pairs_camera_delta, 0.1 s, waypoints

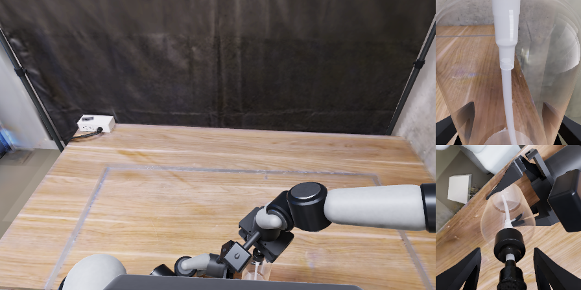R 99 244 643, -2 75 67, -70 -49 52, 49. L 105 340 727, 98 18 -5, -16 65 -74, 63. Camera 795, 2 -75 -67

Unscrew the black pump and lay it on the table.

R: position x=+1 y=+18 z=+15 rotation rx=+0.1 ry=+0.5 rz=+0.1 grip=-9 | L: position x=+0 y=+0 z=+0 rotation rx=-0.2 ry=-0.2 rz=-0.1 grip=-41
